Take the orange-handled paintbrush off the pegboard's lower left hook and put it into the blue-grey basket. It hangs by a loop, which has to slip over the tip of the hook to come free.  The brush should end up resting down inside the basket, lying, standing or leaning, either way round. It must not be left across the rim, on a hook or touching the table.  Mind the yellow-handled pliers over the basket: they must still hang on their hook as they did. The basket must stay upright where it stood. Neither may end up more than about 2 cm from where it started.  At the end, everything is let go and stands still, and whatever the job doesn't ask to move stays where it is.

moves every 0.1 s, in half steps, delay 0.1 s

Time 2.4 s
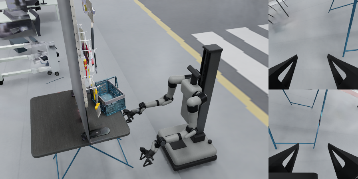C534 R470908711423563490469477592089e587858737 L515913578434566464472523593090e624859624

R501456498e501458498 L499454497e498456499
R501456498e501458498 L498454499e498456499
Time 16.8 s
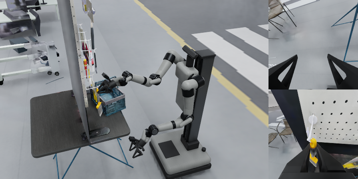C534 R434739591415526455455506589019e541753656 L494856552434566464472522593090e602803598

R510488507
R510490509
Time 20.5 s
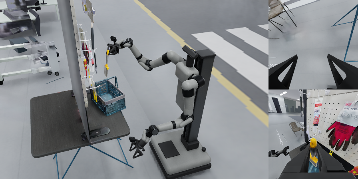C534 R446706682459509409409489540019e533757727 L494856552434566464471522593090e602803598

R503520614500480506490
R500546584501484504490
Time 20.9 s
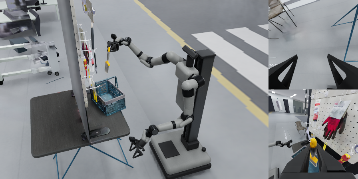C534 R446714701470508405405486529019e537756735 L494856552434566464472522593090e602803598

R495610517e533546523
R492622506
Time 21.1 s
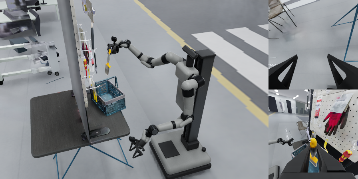C534 R445724704470508405405485528019e540760737 L494856552434566464472522593090e602803598

R494622498
R494616492
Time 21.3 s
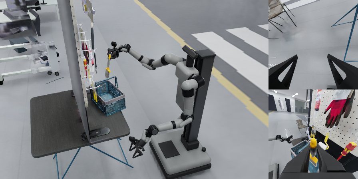C534 R445736704471508405405485528019e543766737 L494856552434566464472522593090e602803598

R492618491e523540499
R492618493e521532500
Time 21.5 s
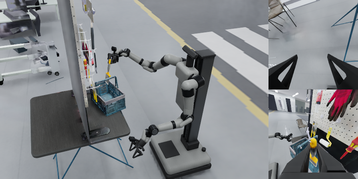C534 R444747702471508405405485528019e545771737 L494856552434566464472522593090e602803598

R494620498
R493598502
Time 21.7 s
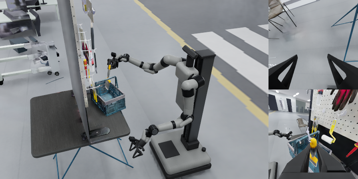C534 R444760701472509404405486527019e547774736 L494856552434566464472522593090e602803598

R494580498
R498558493
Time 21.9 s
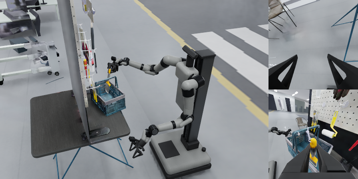C534 R443768702470509405405486528019e547776735 L494856552434566464472522593090e602803598

R497548495e500498500
R497540497e499494504
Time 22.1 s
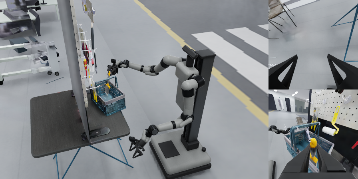C534 R442772701471508405405485528019e547777735 L494856552434566464472522593090e602803598

R498538499
R498514508
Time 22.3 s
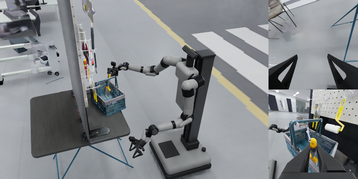C534 R443776700472508404405486527019e547777735 L494856552434566464472522593090e602803598

R498508506
R499506504
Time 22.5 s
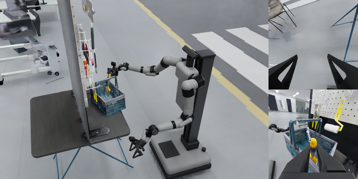C534 R442776700472507404405486527019e547777735 L494856552434566464472522593090e602803598

R499506504
R499506504
R499506504
R499506502
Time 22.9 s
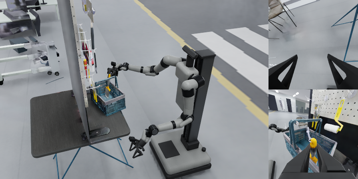C534 R442776700472507404405486527019e547777735 L494856552434566464472522593090e602803598

R499506502
R499504502
R499504502500500500533
R499504502500500500533
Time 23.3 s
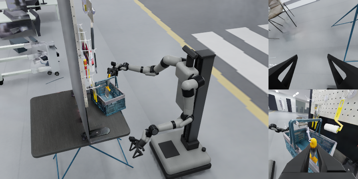C534 R442777701471508404405485527023e547777735 L494856552434566464472522593090e602803598

R499502502501500498527
R501492496499498502507
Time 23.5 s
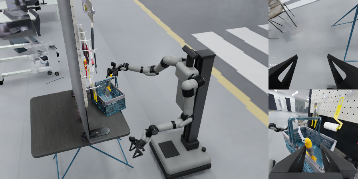C534 R442778701471508405405486528049e547777735 L494856552434566464472522593090e602803598

R501494498
R501494498
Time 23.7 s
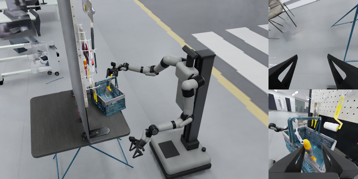C534 R442778701471508405405486528050e547777735 L494856552434566464472522593090e602803598

R501496498
R508490520
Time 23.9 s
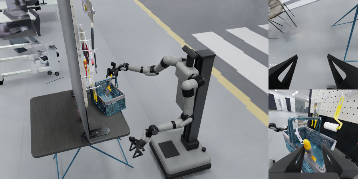C534 R442778701471508405405486528050e547777735 L494856552434566464472522593090e602803598

R514484542
R517480564
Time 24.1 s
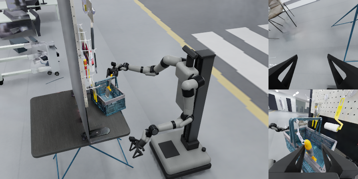C534 R443776703472507404405485527050e547776735 L494856552434566464471522593090e602803598

R522480574
R517486564e515476538
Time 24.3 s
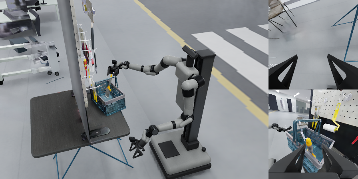C534 R445774710472507404405484527050e548775738 L494856552434566464471522593090e602803598

R512492548e512474535
R507498523
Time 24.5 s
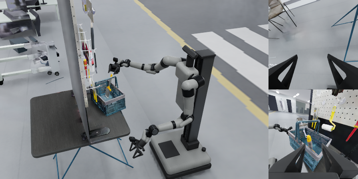C534 R446772716472507404405485527050e549773741 L494856552434566464471522593090e602803598

R503500509
hold
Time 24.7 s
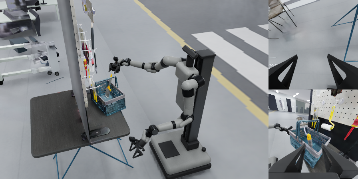C534 R447773717471507404405485527050e550773742 L494856552434566464472522593090e602803598

hold
hold
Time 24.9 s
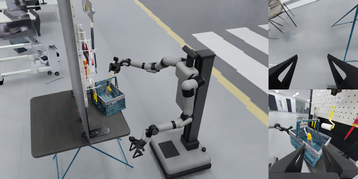C534 R447773717471507404405485527050e550773742 L494856552434566464472522593090e602803598

hold
hold
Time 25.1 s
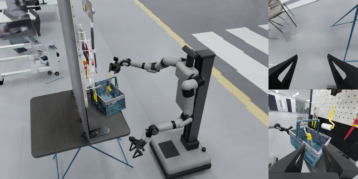C534 R447773717471507404405485527050e550773742 L494856552434566464472522593090e602803598

hold
hold
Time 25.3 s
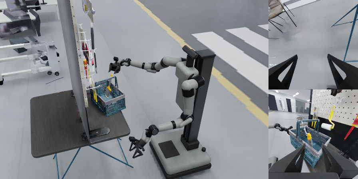C534 R447773717471507405405485528050e550772742 L494856552434566464472522593090e602803598

hold
hold
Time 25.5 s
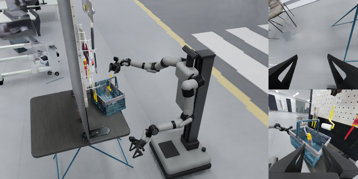C534 R447773717471507405405485528050e550772742 L494856552434566464472522593090e602803598

hold
hold
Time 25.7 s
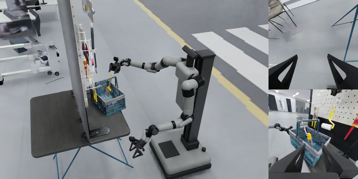C534 R447773717471507405405485528050e550772742 L494856552434566464472522593090e602803598

hold
hold
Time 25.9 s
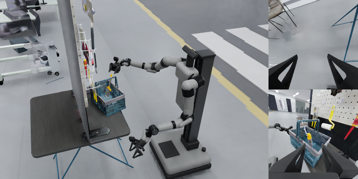C534 R447773717471507405405485528050e550772742 L494856552434566464472522593090e602803598

done
